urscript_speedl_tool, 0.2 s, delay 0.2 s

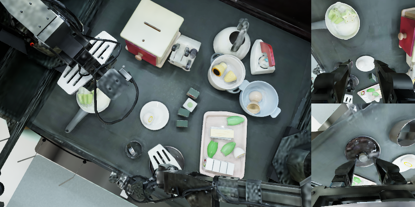R 42 683 -116, 0 100 0, -54 0 84, 51. L -134 520 132, 14 98 -11, 64 0 77, 40. Camera 717, 0 99 12, 100 0 0

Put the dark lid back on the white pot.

speedl(in_tool([0.000, 0.001, 0.002, 0.00, 0.00, 0.00]), a=5) # right
rq_move(209) # right
speedl(in_tool([0.000, 0.000, 0.000, 0.00, 0.00, 0.00]), a=5) # left
rq_move(90) # left
